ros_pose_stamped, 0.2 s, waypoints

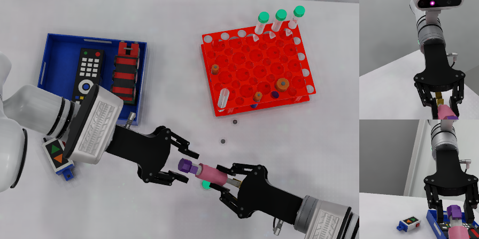R 281 -38 177, 43 84 -33, 90 -37 24, 24. L 298 22 206, -23 -83 -52, -88 40 -25, 35. Camera 172 31 932, 27 0 -96, 0 -100 0
right_pose: {position: {x: 0.2810, y: -0.0376, z: 0.1774}, orientation: {x: -0.636, y: -0.510, z: -0.528, w: 0.238}}
right_gripper: {position: 0.0237}
left_pose: {position: {x: 0.2980, y: 0.0223, z: 0.2063}, orientation: {x: 0.419, y: -0.763, z: 0.354, w: 0.342}}
left_gripper: {position: 0.0350}

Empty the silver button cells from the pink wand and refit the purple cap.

right_pose: {position: {x: 0.2809, y: -0.0386, z: 0.1753}, orientation: {x: -0.638, y: -0.510, z: -0.526, w: 0.237}}
right_gripper: {position: 0.0000}
left_pose: {position: {x: 0.2979, y: 0.0223, z: 0.2062}, orientation: {x: 0.419, y: -0.763, z: 0.354, w: 0.342}}
left_gripper: {position: 0.0363}
